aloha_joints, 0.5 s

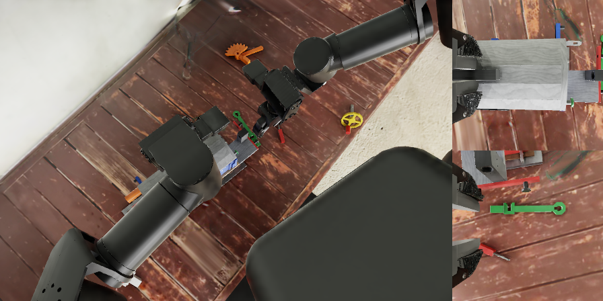R joints -51 -68 88 -110 -136 21 -58, 286 -272 99, 0 1 -100, -26 -97 -1, 38. L joints -64 15 -92 -106 -23 83 -81, 365 -5 198, 0 0 -100, -99 17 0, 14. Camera 180 48 953, 18 -20 -96, -75 -66 0
[-1.109, 0.259, -1.610, -1.852, -0.402, 1.448, -1.418, 0.17, -0.885, -1.179, 1.530, -1.921, -2.371, 0.362, -1.005, 0.46]

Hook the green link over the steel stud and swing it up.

[-1.104, 0.381, -1.593, -1.926, -0.402, 1.401, -1.415, 0.00, -0.864, -1.097, 1.545, -1.863, -2.350, 0.324, -1.003, 0.46]
